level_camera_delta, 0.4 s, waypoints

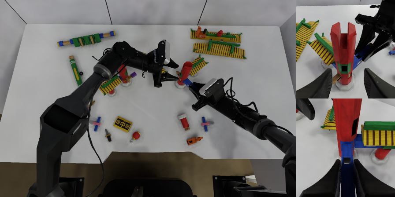R 176 679 254, -57 51 65, 75 -1 67, 16. L 100 630 292, 86 52 -5, -5 -1 -100, 44. Camera 750, 0 96 29, 100 0 0

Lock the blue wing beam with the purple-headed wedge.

R500500500500500500484 L368450425491469519501
